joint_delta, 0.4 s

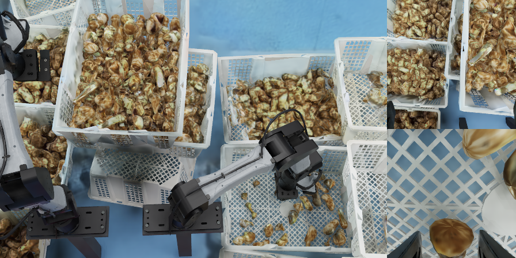R joints -62 180 102 -13 0 29, 181 -493 36, -1 1 -100, -100 2 1, 48. L joints 13 77 99 -83 6 11, 276 197 702, 49 1 -87, 1 -100 -1, 98. Camera -352 -164 1627, 44 -2 -90, -4 -100 0

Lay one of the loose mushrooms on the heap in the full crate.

R500509512495498499491
